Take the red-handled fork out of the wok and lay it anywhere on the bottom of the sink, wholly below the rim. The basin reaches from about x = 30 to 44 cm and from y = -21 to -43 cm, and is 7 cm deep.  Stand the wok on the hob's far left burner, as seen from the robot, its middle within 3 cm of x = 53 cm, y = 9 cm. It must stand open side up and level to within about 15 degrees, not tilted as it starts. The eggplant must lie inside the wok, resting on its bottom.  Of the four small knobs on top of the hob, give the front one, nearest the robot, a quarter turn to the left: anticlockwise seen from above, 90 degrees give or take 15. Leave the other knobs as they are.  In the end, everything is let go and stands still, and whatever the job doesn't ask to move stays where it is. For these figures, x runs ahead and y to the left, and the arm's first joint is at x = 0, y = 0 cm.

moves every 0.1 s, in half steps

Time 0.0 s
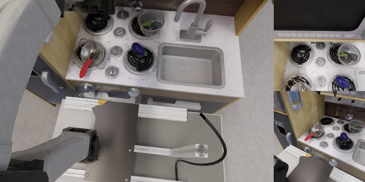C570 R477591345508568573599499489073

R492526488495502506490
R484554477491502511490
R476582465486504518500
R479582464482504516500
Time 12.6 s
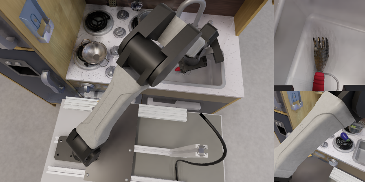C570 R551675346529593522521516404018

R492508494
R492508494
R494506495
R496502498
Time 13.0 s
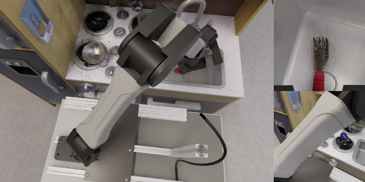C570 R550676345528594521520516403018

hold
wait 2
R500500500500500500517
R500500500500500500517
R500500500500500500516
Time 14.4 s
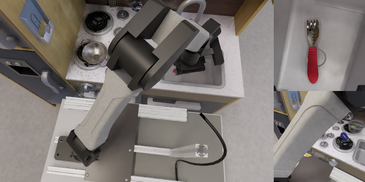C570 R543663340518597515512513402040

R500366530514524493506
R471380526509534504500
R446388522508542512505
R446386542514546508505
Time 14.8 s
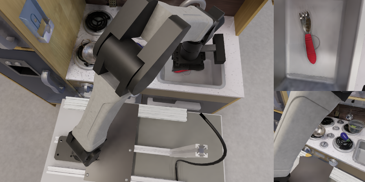C570 R536651338512599509494510401047

R443394554516548507507
R438404551515550511500
R458424545515536506500
R454434545514538508500
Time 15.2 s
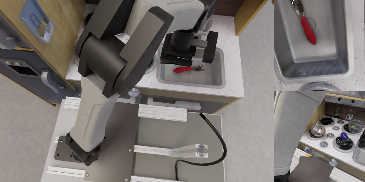C570 R527644342507599507474509404052

R441438544513540510500
R450442539512530508500
R443448540511530509500
R439460534508532512500
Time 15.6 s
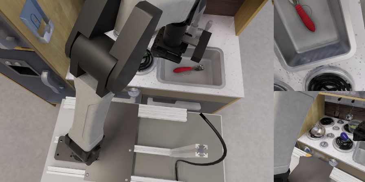C570 R520641346503600509458509410052

R434466530507532514500
R450464524508522508500
R460462522508518506500
R465462519508516506500
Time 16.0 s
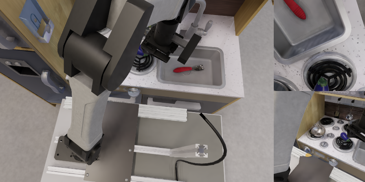C570 R513641349498600508446506416052

R461464520506514505500
R461466518506512505500
R467466516507510503500
R469466515507510503500
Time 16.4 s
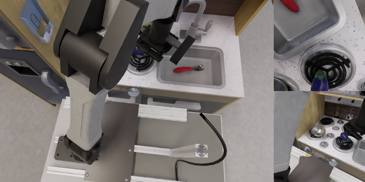C570 R508641351494599508439503421052

R472464514508508501500
R471464516508508501500
R474464515508506501500
R481464513507504499500
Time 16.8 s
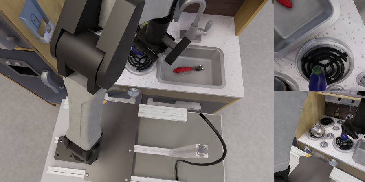C570 R505641352492599508435501424052

R486466511508500497500
R489466510508498497500
R490466509508498497500
R490466509508498497500
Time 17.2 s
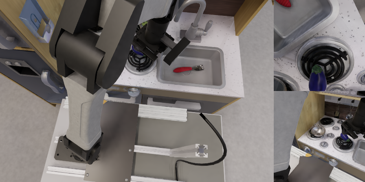C570 R505641352492599509434501425052

R490466509508498497500
R490470507506498496500
R492482503
R496496498
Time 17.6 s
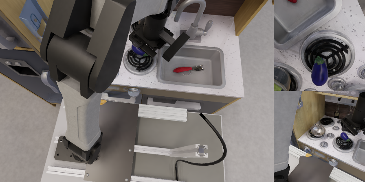C570 R504636354494599513435506424052

hold
R499504497
R499502497
R501502498
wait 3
R497528507500498500500
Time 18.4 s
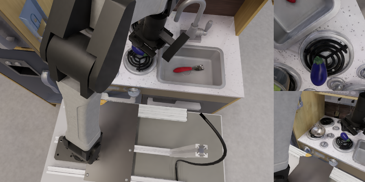C570 R504636354494599512435505424052

R492552514500496500500
R491552511
R489562506495496502500
R492566503494498504500
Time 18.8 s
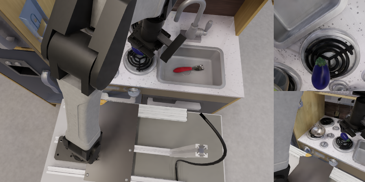C570 R503641356495599515436508423052

R495566502494498504500
R495554498494498504500
R496548500495498502500
R495544502
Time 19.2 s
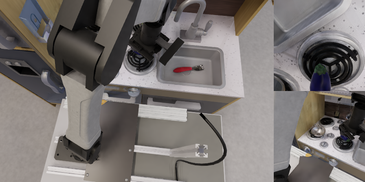C570 R502646356495599514437508423052

R495546502
R495546498494500504500
R497540497494500504500
R496540498
